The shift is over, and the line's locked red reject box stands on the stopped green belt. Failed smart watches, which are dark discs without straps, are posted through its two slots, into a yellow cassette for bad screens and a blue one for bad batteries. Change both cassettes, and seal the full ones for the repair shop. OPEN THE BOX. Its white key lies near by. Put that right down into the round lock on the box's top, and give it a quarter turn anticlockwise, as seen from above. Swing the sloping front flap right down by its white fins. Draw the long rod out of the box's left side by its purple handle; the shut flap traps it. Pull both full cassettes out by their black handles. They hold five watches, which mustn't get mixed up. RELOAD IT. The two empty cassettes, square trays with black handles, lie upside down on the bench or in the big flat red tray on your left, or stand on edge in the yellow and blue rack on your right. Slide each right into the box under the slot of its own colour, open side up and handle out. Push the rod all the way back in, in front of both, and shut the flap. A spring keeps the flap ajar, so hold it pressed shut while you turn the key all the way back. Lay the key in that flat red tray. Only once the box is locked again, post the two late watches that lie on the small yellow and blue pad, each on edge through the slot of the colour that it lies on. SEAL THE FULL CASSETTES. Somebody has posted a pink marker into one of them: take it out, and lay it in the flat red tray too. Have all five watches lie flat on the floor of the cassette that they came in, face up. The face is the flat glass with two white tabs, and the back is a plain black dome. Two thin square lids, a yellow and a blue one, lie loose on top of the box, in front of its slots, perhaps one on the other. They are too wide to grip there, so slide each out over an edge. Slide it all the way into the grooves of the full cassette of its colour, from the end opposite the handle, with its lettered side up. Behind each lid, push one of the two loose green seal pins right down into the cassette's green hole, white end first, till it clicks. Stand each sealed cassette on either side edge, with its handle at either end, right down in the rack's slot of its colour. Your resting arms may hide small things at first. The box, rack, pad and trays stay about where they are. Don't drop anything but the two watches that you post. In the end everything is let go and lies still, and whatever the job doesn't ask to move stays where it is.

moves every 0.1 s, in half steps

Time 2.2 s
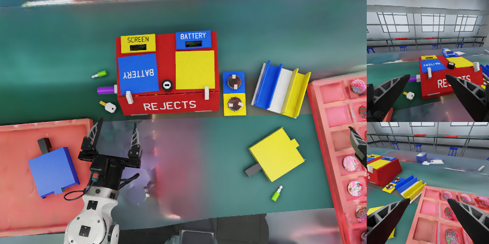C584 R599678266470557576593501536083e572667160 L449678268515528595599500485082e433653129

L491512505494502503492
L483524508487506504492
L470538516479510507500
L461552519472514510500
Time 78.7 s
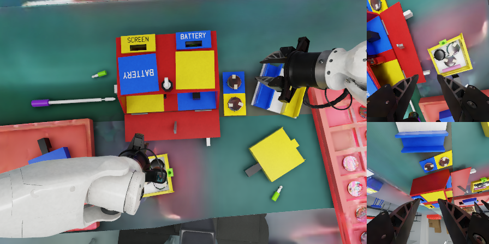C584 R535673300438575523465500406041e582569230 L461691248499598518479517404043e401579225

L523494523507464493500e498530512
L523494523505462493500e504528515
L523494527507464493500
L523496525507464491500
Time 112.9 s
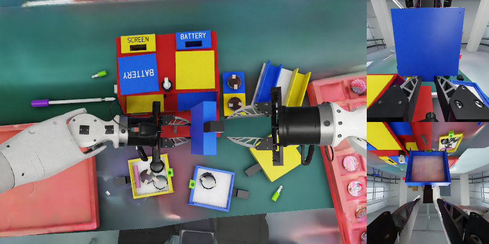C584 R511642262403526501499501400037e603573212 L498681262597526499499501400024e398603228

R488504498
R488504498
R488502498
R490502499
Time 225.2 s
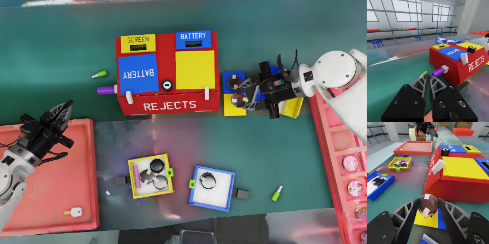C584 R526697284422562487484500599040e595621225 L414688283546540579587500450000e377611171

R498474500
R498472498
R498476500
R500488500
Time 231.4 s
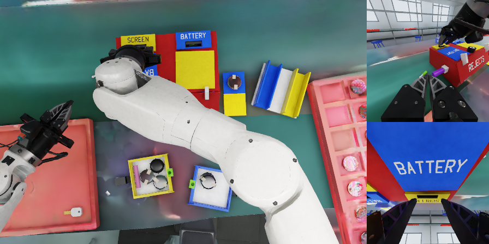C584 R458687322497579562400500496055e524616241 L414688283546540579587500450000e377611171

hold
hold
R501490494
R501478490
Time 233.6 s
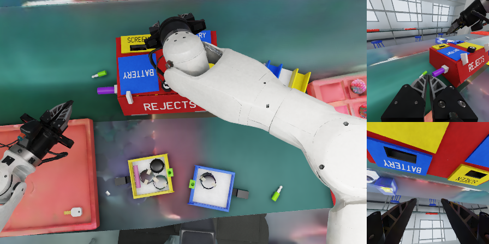C584 R484677336478569569406503467055e557607246 L414688283546540579587500450000e377611171

R619508500499470494500e612472481
R624516476493470495500e613472471
R627524453489470494500e613472459
R624528432484472496500e606476450
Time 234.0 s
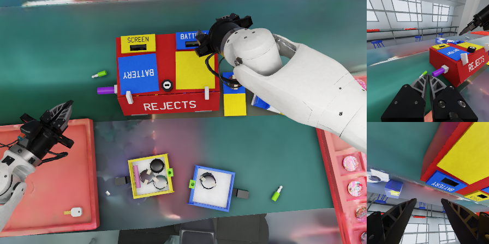C584 R509680330466574558416503447055e580601239 L414688283546540579587500450000e377611171

R614532415480474497500e598480445
R604530403478478501500e587482439
R591526397477480503500e577486438
R576522397477484503500e567490438
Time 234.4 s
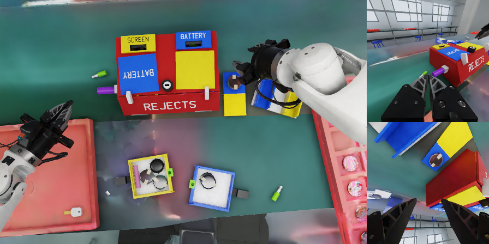C584 R529686311457581540425493434055e597598227 L414688283546540579587500450000e377611171

R559518405479486505500e554494445
R543512419483488506500e541496453
R532508440487494504500e529498464
R517504464494496503500e517498478
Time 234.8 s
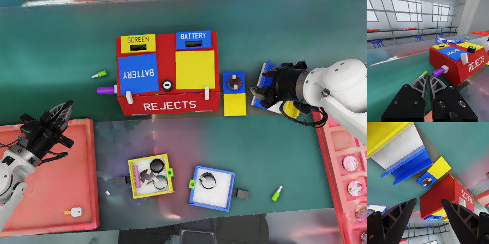C584 R537688296452583528430483430055e605597219 L414688283546540579587500450000e377611171

R506502485e505498493
R501500496
hold
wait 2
R493526509505492495500e488510517
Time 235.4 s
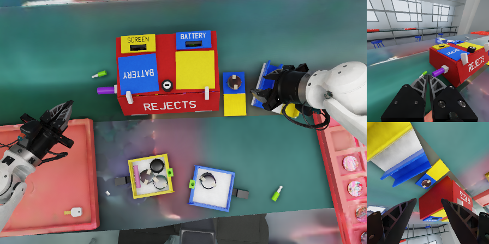C584 R538689295452583528432484429055e604598219 L414688283546540579587500450000e377611171

R476580527516474484500e459534549
R454624526521460481500e436558570
R450612509514464486500e442558555
R476558499505484495500e473532523
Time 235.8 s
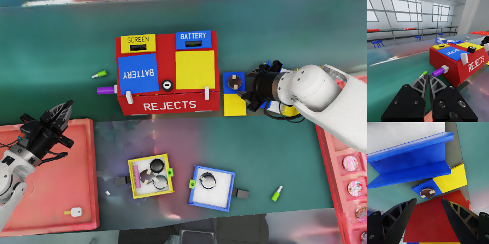C584 R530707299454585527449499414055e595606229 L414688283546540579587500450000e377611171

R498514502
hold
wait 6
R494510503
R487520504
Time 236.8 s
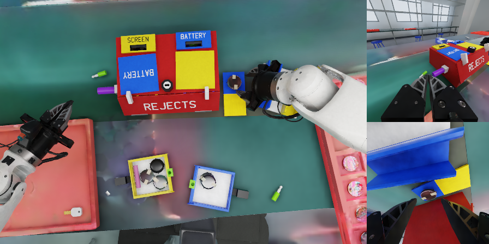C584 R529709300454585527449500414055e594608230 L414688283546540579587500450000e377611171

R488520502
R490520503
R489520507
R487520504
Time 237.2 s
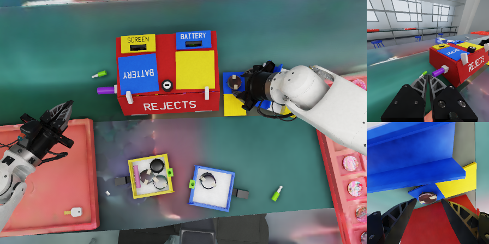C584 R527713301454585527449500414055e591610232 L414688283546540579587500450000e377611171

R494512503
R494512503
R493512505
R492514503
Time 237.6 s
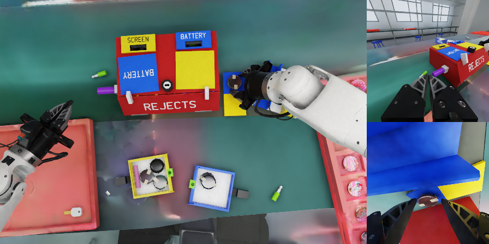C584 R526715302454585527449500414055e590612233 L414688283546540579587500450000e377611171

R494508501
R496504499500500500470
R498502500500500500470
R498502500500500500481
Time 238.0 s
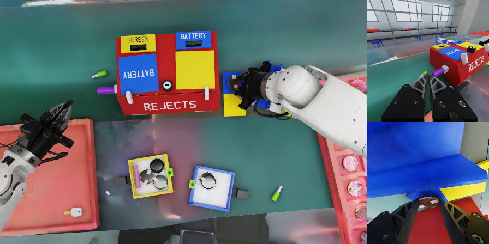C584 R526716302454585527449500414039e589612233 L414688283546540579587500450000e377611171

R498502500500500500487
R498500500500500500487
R498500500500500500487
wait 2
R500488498
R500476498
R502474502
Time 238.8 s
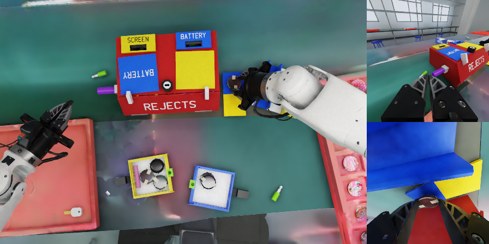C584 R525714301454585527449500414039e590611232 L414688283546540579587500450000e377611171

R501474504
R500474502
R499480504
R499490504
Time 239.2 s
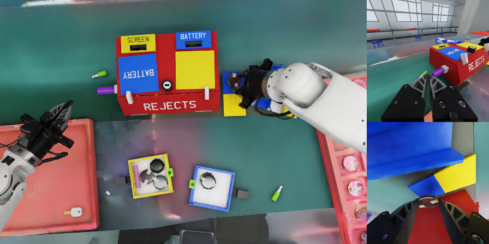C584 R525710302454585527449500414039e591609232 L414688283546540579587500450000e377611171

hold
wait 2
R500486502
R498476502502498498490
R495468505
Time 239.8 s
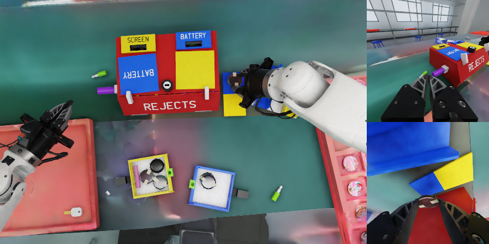C584 R525707302454585527450500414039e592607232 L414688283546540579587500450000e377611171

R497478504
R497478506513490494490
R496476503524480487490
R494470503526474485490
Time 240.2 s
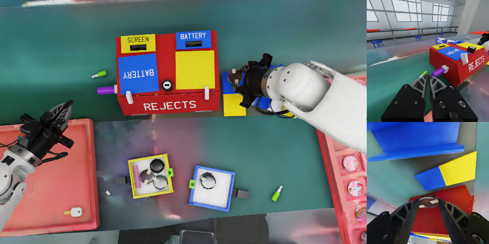C584 R524702303457584532459513410039e593604231 L414688283546540579587500450000e377611171

R494470501526474483490
R495470505526476483490
R494472503524476483490
R495472505525476481490
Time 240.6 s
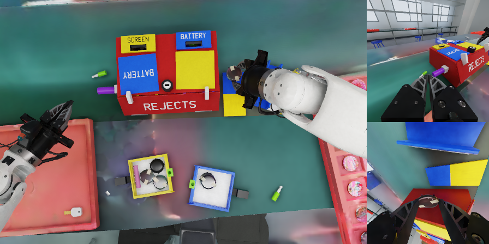C584 R523697304461583541478534409039e593599231 L414688283546540579587500450000e377611171

R493470505525476481490
R491470505525476479490
R491472505523476479490
R489472505523476479490
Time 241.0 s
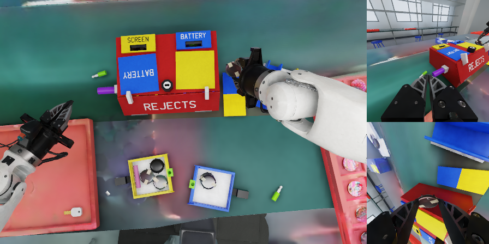C584 R522691305465580548500552414039e592593231 L414688283546540579587500450000e377611171

R491472505523476477490
R489472505521476477490
R489472507521476477490
R489472509522476475490
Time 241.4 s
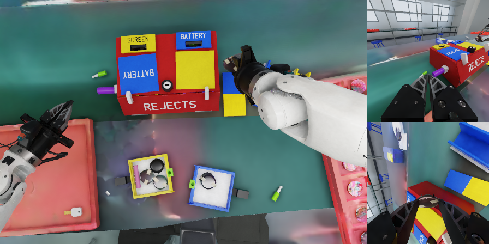C584 R520685306470578555524562426039e589587232 L414688283546540579587500450000e377611171

R489474507522478475490
R487474508522478475490
R487476508520478474490
R487474508520478472490
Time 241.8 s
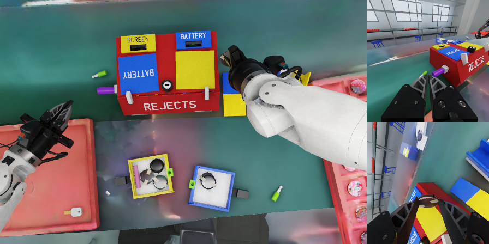C584 R517680308475574563547566441039e584581234 L414688283546540579587500450000e377611171

R487476508520478472490
R485478510518478472490
R485478510516480470490e438454510
R484478512518480468490e424448510
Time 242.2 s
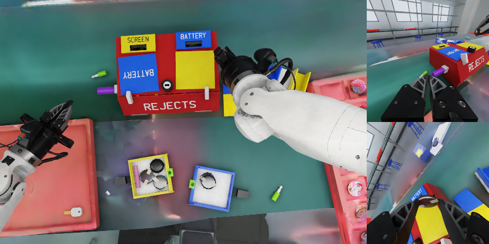C584 R514675310480570568567561458039e574574236 L414688283546540579587500450000e377611171

R484478514518480468490
R484482514518480468490
R482484516516480470490
R481488518516482468490e402466497
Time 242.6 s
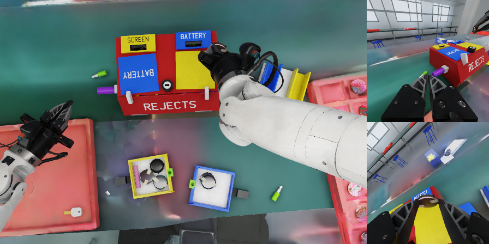C584 R510672313485565574584548475039e559567237 L414688283546540579587500450000e377611171

R481488520516484468490e388466493
R479488519517482466490
R483492522517484466490
R477498519515484466490e401502487
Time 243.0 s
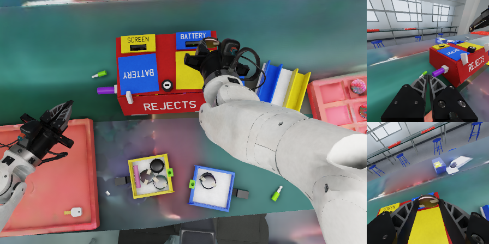C584 R506671316490560579596528490039e540564236 L414688283546540579587500450000e377611171

R477502519515484466490e397506482
R477502519515484464490
R481508520513486463490
R487508510507490479490
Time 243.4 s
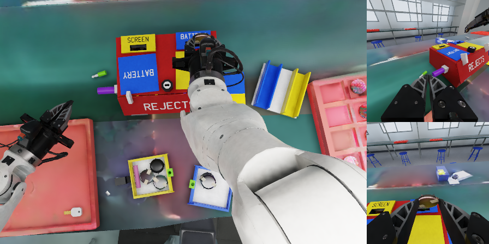C584 R501672319496554584600505502039e523567233 L414688283546540579587500450000e377611171

R491512507503496492490
R493514509
R487518508
R489516509501500496490
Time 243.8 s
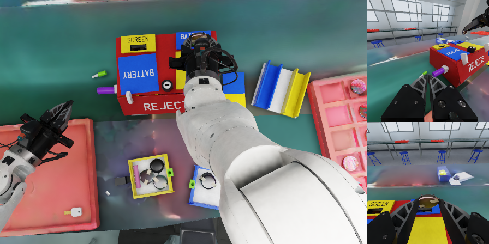C584 R500674321496554584600503503039e520570233 L414688283546540579587500450000e377611171

R489516507
R489514507
R493512505502498498490
R493512505
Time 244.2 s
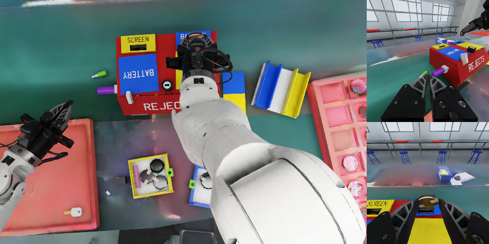C584 R498677322497553585600501503039e518573234 L414688283546540579587500450000e377611171

R494512503
R493508505
R493508505
R496508503
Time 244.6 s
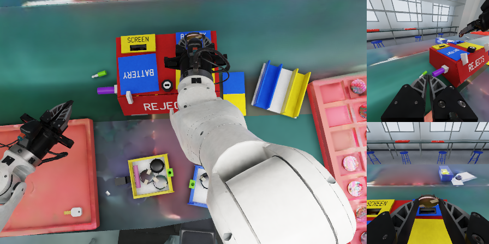C584 R496678323497553585600501503039e518575235 L414688283546540579587500450000e377611171

R498510502
R498510500
R498510500
R500510502
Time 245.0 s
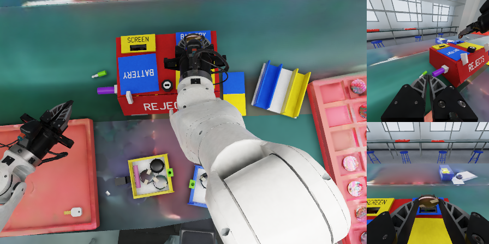C584 R496680323497553585600501503039e517577235 L414688283546540579587500450000e377611171

R500510502
R498512502
R498512500
R500510500
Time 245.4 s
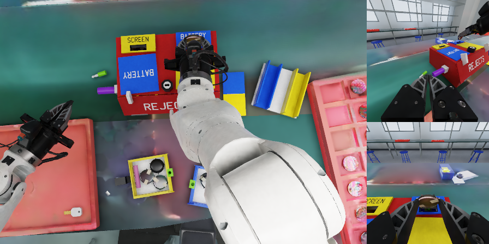C584 R496682323497553585600501503039e517578236 L414688283546540579587500450000e377611171

R500504500
hold
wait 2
R498504502500498498490
R500508502
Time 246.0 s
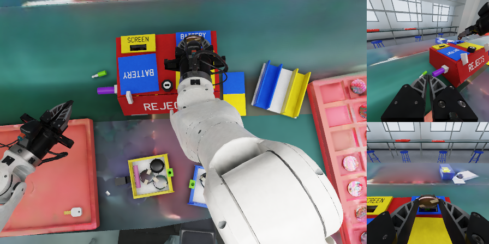C584 R496683323496553585600501504039e517579236 L414688283546540579587500450000e377611171

R502512500
R502512500
R500508502
R500508502
